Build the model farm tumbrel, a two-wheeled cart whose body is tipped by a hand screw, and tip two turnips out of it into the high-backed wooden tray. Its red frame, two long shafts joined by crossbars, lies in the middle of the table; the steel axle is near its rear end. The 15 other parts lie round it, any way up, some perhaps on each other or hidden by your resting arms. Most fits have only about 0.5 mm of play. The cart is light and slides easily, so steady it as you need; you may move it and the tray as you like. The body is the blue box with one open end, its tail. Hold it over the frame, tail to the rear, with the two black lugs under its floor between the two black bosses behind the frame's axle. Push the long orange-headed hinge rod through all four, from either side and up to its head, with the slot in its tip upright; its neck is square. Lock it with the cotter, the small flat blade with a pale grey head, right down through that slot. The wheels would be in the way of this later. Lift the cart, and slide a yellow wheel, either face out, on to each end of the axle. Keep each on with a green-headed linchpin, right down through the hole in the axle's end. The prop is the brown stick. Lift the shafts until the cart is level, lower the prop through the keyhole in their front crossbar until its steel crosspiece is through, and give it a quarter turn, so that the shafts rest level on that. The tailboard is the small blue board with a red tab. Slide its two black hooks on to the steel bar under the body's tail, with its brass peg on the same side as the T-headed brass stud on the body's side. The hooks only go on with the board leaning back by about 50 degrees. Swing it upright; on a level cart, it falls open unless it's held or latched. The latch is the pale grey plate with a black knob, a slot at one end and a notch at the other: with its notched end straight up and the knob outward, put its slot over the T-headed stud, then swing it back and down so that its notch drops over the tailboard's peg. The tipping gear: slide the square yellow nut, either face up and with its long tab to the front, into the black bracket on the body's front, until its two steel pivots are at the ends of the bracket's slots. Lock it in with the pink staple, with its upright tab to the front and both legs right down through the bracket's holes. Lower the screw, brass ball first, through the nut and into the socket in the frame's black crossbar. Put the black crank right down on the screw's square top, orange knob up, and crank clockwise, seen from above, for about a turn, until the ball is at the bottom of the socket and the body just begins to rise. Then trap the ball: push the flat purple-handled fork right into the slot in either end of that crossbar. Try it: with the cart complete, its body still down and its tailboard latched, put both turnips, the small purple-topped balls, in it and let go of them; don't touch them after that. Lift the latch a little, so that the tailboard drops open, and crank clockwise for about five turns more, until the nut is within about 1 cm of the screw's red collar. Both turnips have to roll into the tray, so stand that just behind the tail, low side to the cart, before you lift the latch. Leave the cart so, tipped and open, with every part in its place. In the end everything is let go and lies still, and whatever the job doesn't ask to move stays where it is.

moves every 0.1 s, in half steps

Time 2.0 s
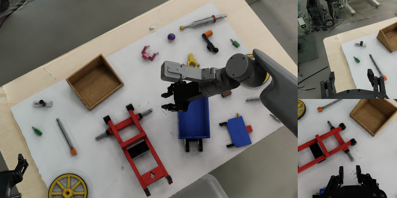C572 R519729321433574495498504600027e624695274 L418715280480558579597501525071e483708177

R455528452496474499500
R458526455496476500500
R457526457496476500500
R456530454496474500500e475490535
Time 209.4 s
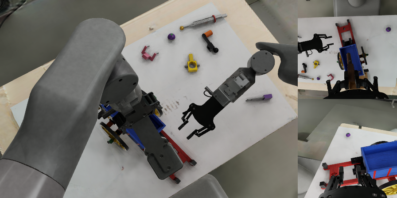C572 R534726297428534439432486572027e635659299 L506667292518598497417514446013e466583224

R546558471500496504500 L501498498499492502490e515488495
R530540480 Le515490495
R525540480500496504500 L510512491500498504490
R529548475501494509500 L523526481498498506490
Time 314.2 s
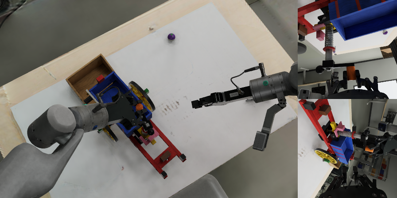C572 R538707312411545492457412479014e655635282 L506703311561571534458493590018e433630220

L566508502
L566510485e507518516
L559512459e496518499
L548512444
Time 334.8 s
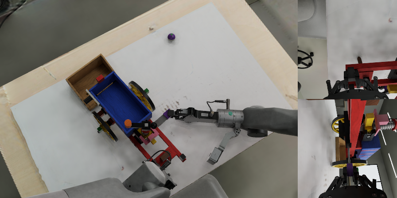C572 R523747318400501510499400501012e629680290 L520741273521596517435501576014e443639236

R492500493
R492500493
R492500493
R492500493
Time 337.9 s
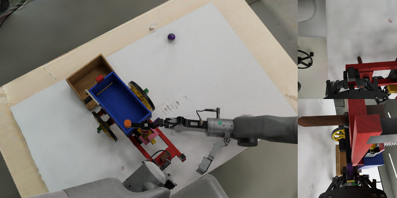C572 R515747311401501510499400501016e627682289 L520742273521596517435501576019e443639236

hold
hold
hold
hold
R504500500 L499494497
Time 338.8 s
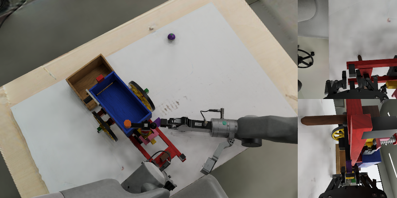C572 R519747311401501510499400501019e630681289 L519738272522596516435502576021e442637235

R543502495 L494456500
R529502503507500494521 L496470500
R512502509511502489521 L499488504
R503498520517502485514
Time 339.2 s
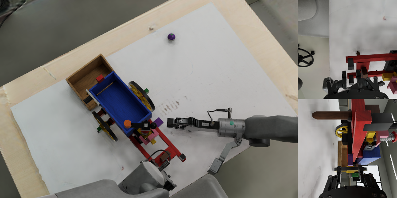C572 R524748311401506511493400496037e633677289 L519733272522596517435501576021e441634233

R503496529520502482500
R505494543523502479500
R504492549524502477500
R505488558527500476500
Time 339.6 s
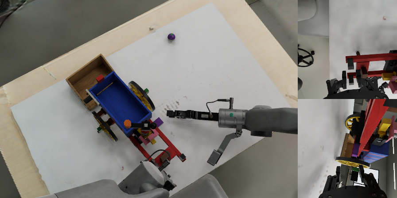C572 R525748319403521514477405480039e636671291 L519733272521596517435501576021e441634233

R504488560527498476500
R506488567525498475500
R505488569525498475500
R505486575525496475500
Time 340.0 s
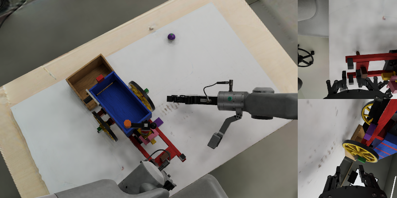C572 R526747332408536517460416464039e637666294 L519733272521596517435501576021e441634233

R505488575525494475500
R505488579525494475500
R507488580525494475500
R503488551515498484500
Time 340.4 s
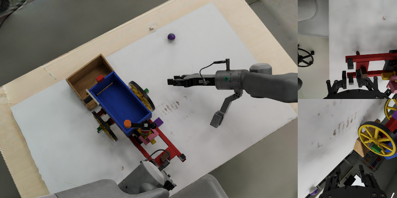C572 R528746346415549520448431449039e635662298 L519733272521596517435501576021e441634233

R500490548512496485500
R504496560518492477500e484502513
R501492552514496486500e488504508
R498492549514494486500
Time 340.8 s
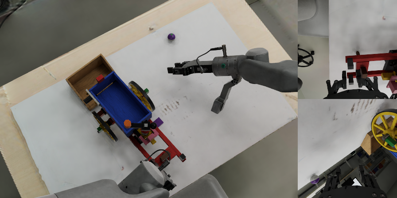C572 R529746356421558522442444441039e633662300 L519733272521596517435501576021e441634233

R503500562518490477500
R498490549512494485500
R499494547510494485500
R505502558516488476500
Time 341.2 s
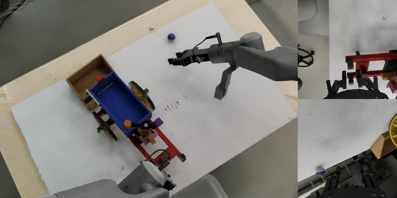C572 R530747366429567523439459432039e627661303 L519733272521596517435501576021e441634233

R500496571519486473500
R499498568517486472500
R497500561515486474500
R498502553513488477500
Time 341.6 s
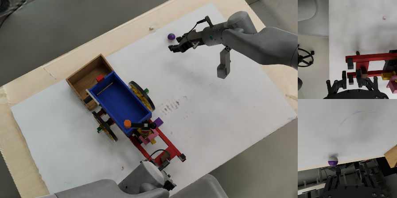C572 R531748379441577525441480422039e617660309 L519733272521596517435501576021e441634233

R496500537510492485500
R497504529508492486500
R499506525506490485500
R497504523505492487500
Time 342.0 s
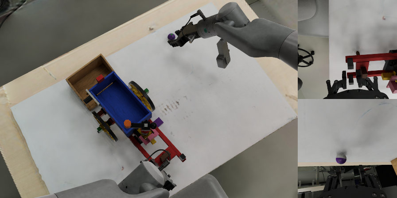C572 R530749384449582525444491417039e610659311 L519733272521596517435501576021e441634233

R499502519504494489500
R499502514503496493500
R497502512505496493500
R499504513504494491500
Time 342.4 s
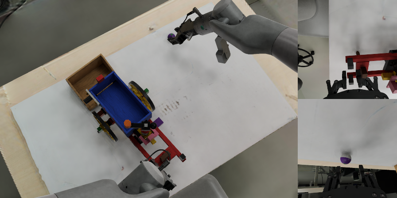C572 R530750387453584526447496415039e605659313 L519733272521596517435501576021e441634233

R497504512504494491500
R497502514504494491500
R499502508502496494500
R500498506
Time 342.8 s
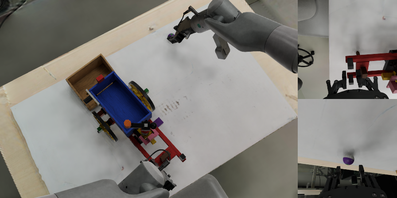C572 R530751388456586526450500414039e601658313 L519733272521596517435501576021e441634233

hold
hold
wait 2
R495508502
R490516504
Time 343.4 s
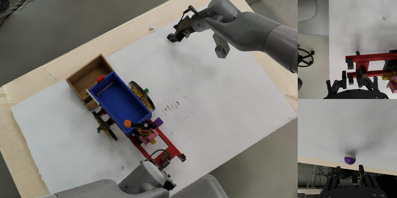C572 R529752389456586526450501414039e600659313 L519733272521596517435501576021e441634233

R491524501
R493526502
R496526500500500500494
R496524500500498500494
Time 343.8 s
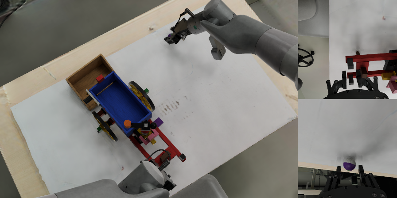C572 R528756390456586526450501413036e595661313 L519733272521596517435501576021e441634233

R500520500
R497514501
R500510500
R501508498
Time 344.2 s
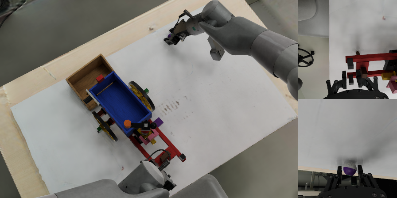C572 R527758390456586526451501413034e592663312 L519733272521596517435501576021e441634233

R501506498500500500480
R499504497500500500480
R501502498498500499487
R501502498498500499489
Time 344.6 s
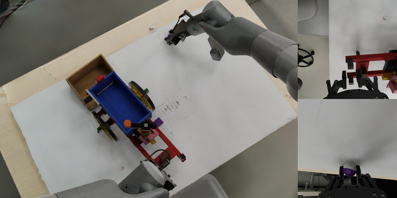C572 R527758390456586525451500413026e591663312 L519733272521596517435501576021e441634233

R501502498500500500489
R501502498500500500489
R503496499
R502490501
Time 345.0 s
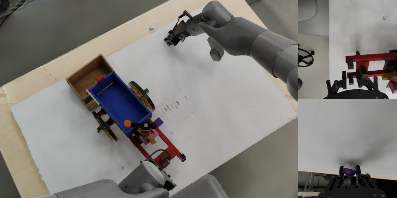C572 R527758390456586525451500413026e592663312 L519733272521596517435501576021e441634233

R504480501
R501472503
R503462503
R501458503
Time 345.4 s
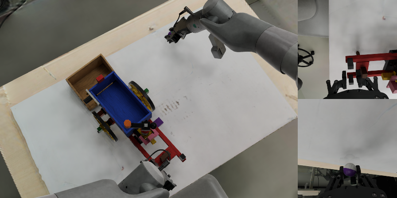C572 R527753390456586525451500413026e595660313 L519733272521596517435501576021e441634233

R500472504
R499490502
hold
hold
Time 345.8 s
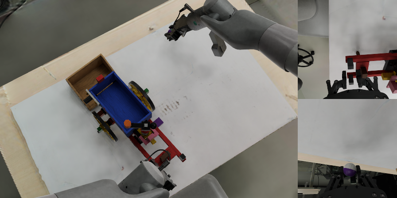C572 R527750390456586525451500413026e597658314 L519733272521596517435501576021e441634233

R504500501
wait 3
R497480492501498498490 L480504490499502502519
R490462483501496498490 L462510483499506502519
R479446472500490500490 L445514476500506500513
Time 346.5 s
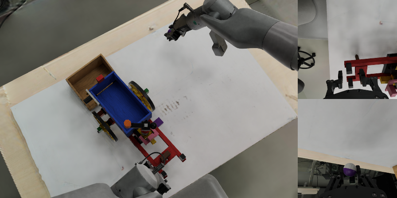C572 R526746387456587524453501412026e600656314 L514734270521596516438501579038e438633229

R475444464500488500490 L436514470500506500500
R480452470500490500490 L448510475
R475458464500488500490 L448510475499502502500
R472456457500486500490 L442514473500504500500
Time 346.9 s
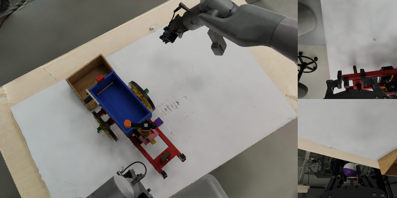C572 R521736379455587520460500408026e605651315 L502737265522596516441500581040e433631219

R468454451500486500490 L435516470498504499500
R480470470501490498490 L456510480
R477472467500490500490 L456510480499500502500e483512450
R471470454500488500490 L445516476500504500500e480516436
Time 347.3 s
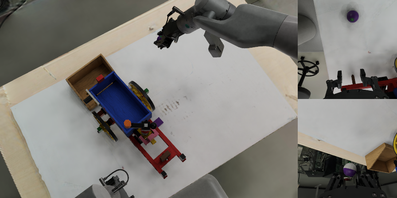C572 R516730371454587516468500405026e607648315 L492739260522596515444500583040e429630209

R466464445500484500490 L440522467499502497500
R477474465500490500490 L459514479
R477478465500490500490 L457518483499500502500
R470478451500486500490 L446526479499506502500e491524447
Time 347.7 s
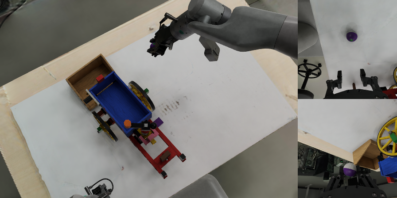C572 R510725362453587512476500403026e607646315 L482742256522596514447500585040e427630200

R463472442500484500490 L436530472e491528436
R474482462500488500490 L463522479499498497500
R472484461500488500490 L474524485498502499500
R467484448500486500490 L472532484498504499500
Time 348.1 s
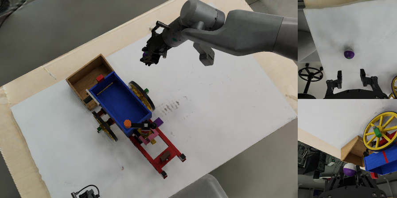C572 R505721353452588507485500401026e606644315 L474747252523596513449500586040e426633192

R459482436500482500490 L468536483498504499500e498520484
R474488457500488500490 L479526487e500518485
R472492457499488502490 L494512493
R466494445499486502490 L499504497
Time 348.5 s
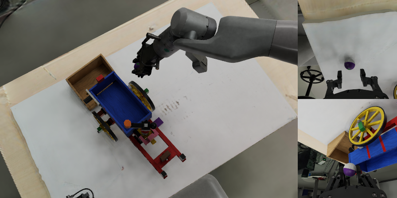C572 R499719343452587502495499400026e604643316 L471751251523597512450501587040e426636191

R459492434502482501490
R474492457500488500490
R473500459499488502490
R470506451499486502490
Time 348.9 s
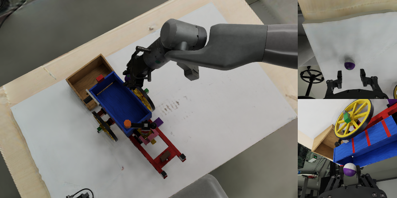C572 R493718333451587498504500400026e601643316 L471751251523597512450501587040e426636191

R468508444499484502490
R475508455500486500490
R485506473500492500490e484492502
R487508478500494500490
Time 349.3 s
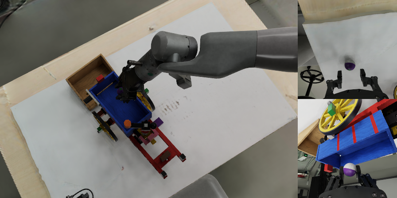C572 R488719325451587493512499401026e597643317 L470751250523597512450501587040e426636191

R490510483502494501490
R488512480500494500490
R491512484500494500490
R493510486
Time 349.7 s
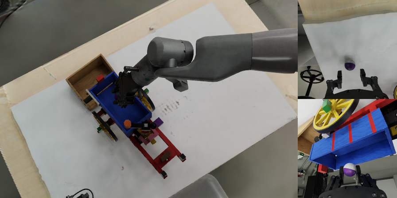C572 R486721323450586492515500401026e595644317 L470751250523597512450501587040e426636191

R494510489
R494508487500496500490
R494508487
R494508489500496500490
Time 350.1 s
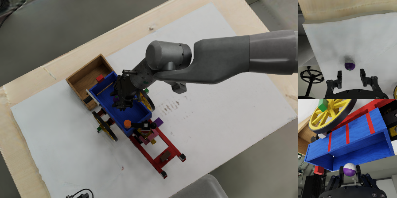C572 R485722321450586491517500401026e595644317 L470751250523597512450501587040e426636191

R495506491
R500504496
hold
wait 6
R499514497 L504508501
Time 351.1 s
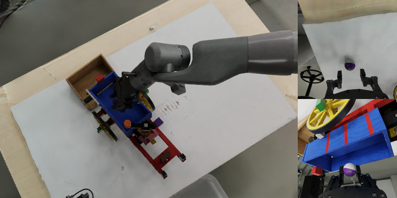C572 R485723320450586491518500402026e594645317 L470752250523597512450501587040e426636191

R499526497 L507518503
R501534498 L509524504
R500534500 L506526502
R500532500 L504524501502500501494
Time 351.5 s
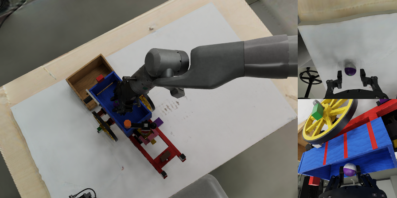C572 R485729320450586491518500402026e593647316 L471756251523596513450500587039e426638194

R500528500 L506522502502500501494
R500520500 L506518500
R500516500 L504514501
R499510502 L502508501
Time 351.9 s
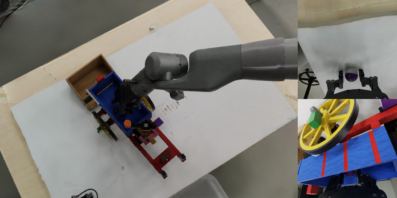C572 R485733319450586491518500402026e592649316 L472760251523596513450500587035e426640195

R499508502 L502504501
R499504502498500499514 L501502503500500500480
R500502500498500499508 L501502503500500500480
R499498502500502500505 L501500503500500500487
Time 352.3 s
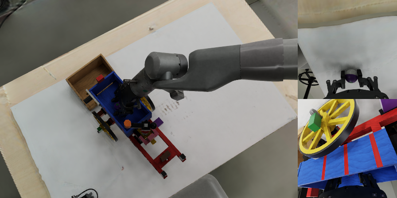C572 R485734320451586490518499402034e592649316 L472760251523597513450500587026e427641196

L502500501500500500489
L502500501500500500489
L502500501500500500489
R502496501 L502494501
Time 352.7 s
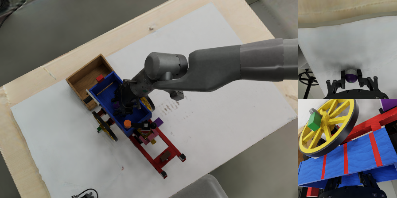C572 R485734319451586490518499402034e592649316 L472760251523597513450500587026e427641196

R504492501 L502488501
R509482504 L501478503
R512474507 L499470502
R516466509 L499462502
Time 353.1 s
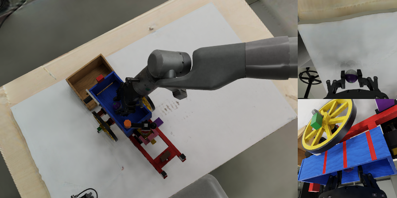C572 R487731320451587490518499402034e595648316 L472756251523596513450500587026e426639194

R519460507 L499458502
R511474504 L499474502
R503490503 L499490502
hold
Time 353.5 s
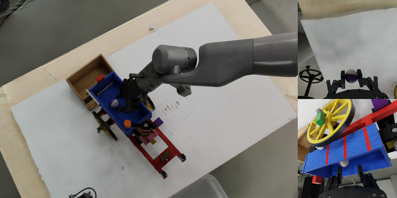C572 R489727320451586490518499402034e597646316 L472752251523596513450500587026e426637192

hold
hold
hold
hold
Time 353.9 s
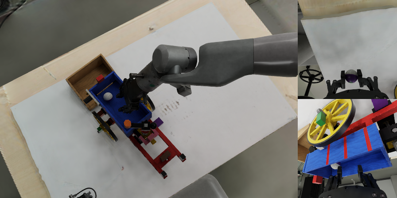C572 R489727320451586490518499402034e597646316 L472751251523596513450500587026e426636192

hold
hold
hold
hold
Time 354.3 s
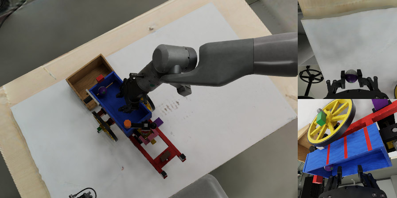C572 R489726320451586490518499402034e598645316 L472751251523596513450500587026e426636192

hold
R508484501501500496500 L502480505
R519468501504502495500 L503458510
R529448503506504496500 L503432520
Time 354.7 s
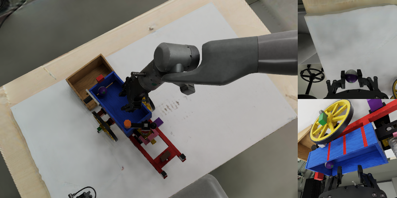C572 R492722320453588492516500401034e600643316 L473746252523597512450501587026e426634190

R538436502504506495500 L503416525
R542422504506506496500 L506402535
R546416503506504496500 L507392542502498501490
R548414504506504496500 L510392551
